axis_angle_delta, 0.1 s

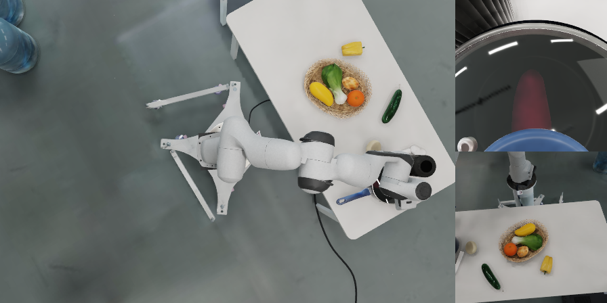R 696 -203 123, 0 0 -100, 5 -100 0, 58. Camera -52 -3 2008, 2 0 -100, 100 -7 2

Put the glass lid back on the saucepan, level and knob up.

position: 0.3 -0.1 -0.4; rotation: 0.68 -0.36 -0.63 0.2; gripper: 5.2
